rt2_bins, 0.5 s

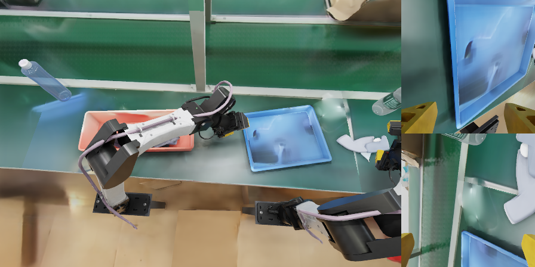R 244 -574 184, 77 -19 -60, -63 -14 -76, 93. L 287 -114 105, 9 -68 -73, 14 -72 68, 56. Camera 5 -7 800, 34 4 -94, 6 -100 -2

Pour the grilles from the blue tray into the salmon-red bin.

0 128 128 128 128 128 128 0 128 128 128 128 129 129 101
